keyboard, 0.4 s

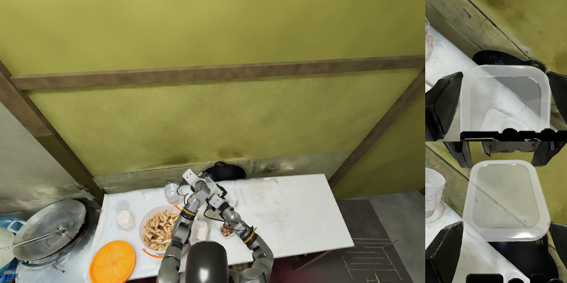R 4 923 482, -53 19 82, 69 -47 55, 77. L -63 896 540, -17 64 75, 66 -49 57, 76. Camera 1132, 1 75 66, 100 -1 0

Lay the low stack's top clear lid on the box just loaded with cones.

R> x9 L> r1 s1 z6
